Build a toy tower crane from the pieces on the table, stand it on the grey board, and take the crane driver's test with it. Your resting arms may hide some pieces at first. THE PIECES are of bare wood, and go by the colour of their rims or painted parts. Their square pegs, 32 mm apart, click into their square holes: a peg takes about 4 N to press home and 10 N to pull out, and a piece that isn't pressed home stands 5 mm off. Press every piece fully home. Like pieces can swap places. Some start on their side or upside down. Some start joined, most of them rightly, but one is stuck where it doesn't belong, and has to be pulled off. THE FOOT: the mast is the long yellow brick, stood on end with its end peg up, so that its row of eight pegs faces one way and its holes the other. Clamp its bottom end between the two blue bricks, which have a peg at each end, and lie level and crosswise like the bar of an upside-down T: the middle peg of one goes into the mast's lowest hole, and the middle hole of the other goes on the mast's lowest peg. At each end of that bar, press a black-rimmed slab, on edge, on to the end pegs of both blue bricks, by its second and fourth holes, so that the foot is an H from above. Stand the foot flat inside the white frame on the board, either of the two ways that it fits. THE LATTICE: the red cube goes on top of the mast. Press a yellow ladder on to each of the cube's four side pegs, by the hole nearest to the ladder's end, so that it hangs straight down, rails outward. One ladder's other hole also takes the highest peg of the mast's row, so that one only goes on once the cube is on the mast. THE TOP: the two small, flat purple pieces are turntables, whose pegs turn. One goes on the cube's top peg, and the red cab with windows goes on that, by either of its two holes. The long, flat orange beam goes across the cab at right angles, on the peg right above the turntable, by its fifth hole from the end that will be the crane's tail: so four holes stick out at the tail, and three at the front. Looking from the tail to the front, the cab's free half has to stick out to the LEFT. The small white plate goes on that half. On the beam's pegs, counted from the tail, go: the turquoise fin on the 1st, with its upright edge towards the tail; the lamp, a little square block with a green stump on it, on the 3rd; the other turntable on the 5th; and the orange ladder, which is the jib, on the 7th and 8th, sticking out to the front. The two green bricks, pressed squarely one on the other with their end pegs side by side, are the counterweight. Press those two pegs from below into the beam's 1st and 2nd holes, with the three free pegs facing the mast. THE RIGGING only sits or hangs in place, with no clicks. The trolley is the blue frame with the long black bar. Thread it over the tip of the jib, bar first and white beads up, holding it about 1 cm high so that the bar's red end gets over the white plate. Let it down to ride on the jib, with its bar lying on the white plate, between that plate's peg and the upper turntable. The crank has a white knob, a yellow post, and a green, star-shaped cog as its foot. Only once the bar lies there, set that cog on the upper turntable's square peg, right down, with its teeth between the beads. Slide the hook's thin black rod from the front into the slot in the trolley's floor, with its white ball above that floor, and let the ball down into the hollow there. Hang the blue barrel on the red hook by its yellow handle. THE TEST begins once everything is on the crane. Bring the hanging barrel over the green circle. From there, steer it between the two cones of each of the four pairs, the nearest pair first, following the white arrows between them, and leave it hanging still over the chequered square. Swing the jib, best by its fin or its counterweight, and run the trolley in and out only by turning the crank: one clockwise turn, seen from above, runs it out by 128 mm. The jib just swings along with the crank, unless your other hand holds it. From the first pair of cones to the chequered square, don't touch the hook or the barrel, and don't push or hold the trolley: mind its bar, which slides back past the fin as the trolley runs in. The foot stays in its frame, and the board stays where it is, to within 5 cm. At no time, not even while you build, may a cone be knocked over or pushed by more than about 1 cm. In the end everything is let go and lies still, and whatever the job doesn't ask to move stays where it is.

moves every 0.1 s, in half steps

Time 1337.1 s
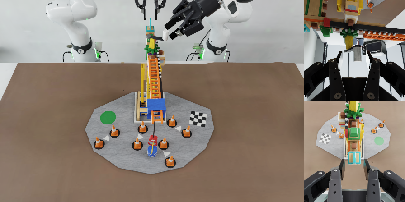C554 R501624435502585448400500495040e405587542 L515611400425563480525499403050e596581529

R500518488 L473510479
R500512492 L479506481
R500508492 L481504483
R502508492 L483502483
R502508492 L483502483
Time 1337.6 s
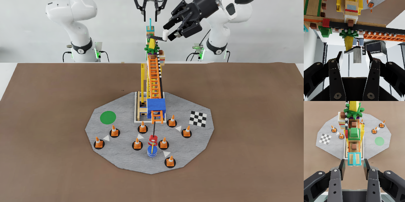C554 R502625434503585447400500495040e405587542 L514612400424563480525500403050e596581528

R500508494496500498485 L483502483502502504485
R498504498496500498485 L485502485502502504485
R498500500498502500476 L488498488500502502475
R496498504498502500489 L492496490500502502489
R496496504498500500491 L496492494498502500490
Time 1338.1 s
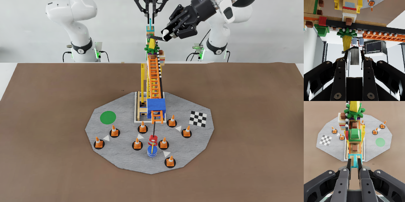C554 R502626434503584446400501495015e405587542 L512613398423561481525501403026e596581526

R496496504 L498494498
R496496504
R496496504
R496496504 L504502504
R496498504 L504504502
